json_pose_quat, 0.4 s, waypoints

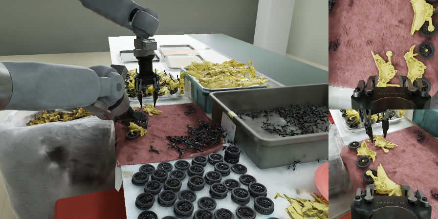R 528 87 26, 34 64 -69, 88 -48 -1, 57. L 589 258 25, 2 -13 -99, -99 -12 0, 49. Camera 453 -701 421, 19 90 -39, 98 -20 0
{"right": {"position": [0.528, 0.087, 0.026], "rotation": [0.206, -0.790, -0.468, -0.338], "gripper": 0.057}, "left": {"position": [0.589, 0.258, 0.025], "rotation": [0.042, 0.748, -0.661, 0.049], "gripper": 0.049}}

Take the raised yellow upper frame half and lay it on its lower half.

{"right": {"position": [0.529, 0.085, 0.022], "rotation": [0.203, -0.791, -0.468, -0.338], "gripper": 0.049}, "left": {"position": [0.590, 0.257, 0.017], "rotation": [0.042, 0.748, -0.660, 0.050]}}
